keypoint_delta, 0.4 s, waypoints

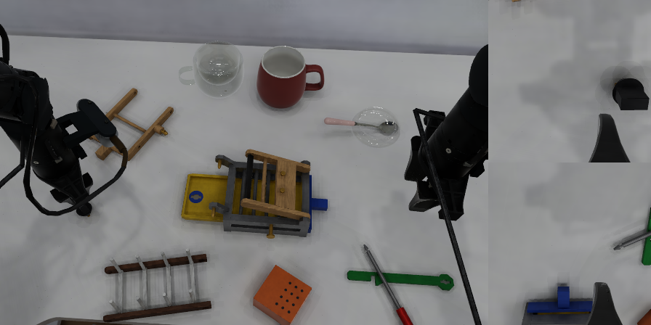R 232 539 298, -10 99 0, -8 0 -100, 40. L -259 614 343, 1 100 1, 65 0 -76, 41. Camera 694, 0 84 54, 100 0 0

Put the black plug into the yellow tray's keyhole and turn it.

R500500500500500496500500505 L499551501502499491495501496
